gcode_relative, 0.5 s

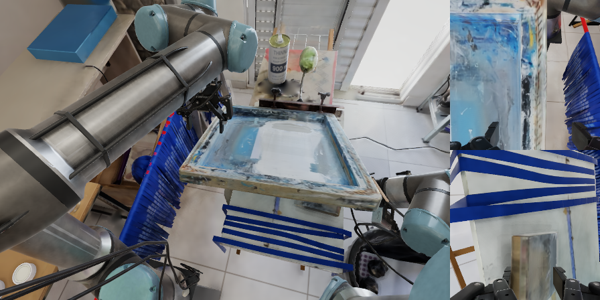R 376 -149 45, 11 62 -78, 13 77 63, 54. L 420 236 247, -44 1 -90, -7 100 4, 88. Camera 58 16 775, 49 24 -84, 25 -96 -13

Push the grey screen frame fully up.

T1 G91 G1 X-3.5 Y-18.1 Z7.6 A-2.2 B0.7 C0.0 S55.6
T2 G91 G1 X0.0 Y0.0 Z0.0 A0.0 B0.0 C0.0 S87.6
